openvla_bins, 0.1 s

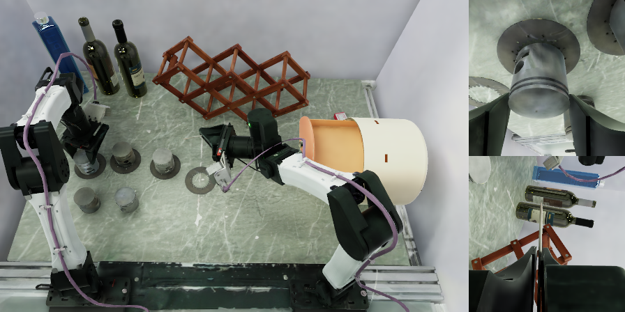R -82 -57 896, -95 -6 31, -22 -56 -79, 2. L -449 -1 1012, -4 55 83, 96 27 -13, 58. Camera 944, 4 -52 -85

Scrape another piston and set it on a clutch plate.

128 129 128 127 128 128 0 128 128 128 128 128 128 50
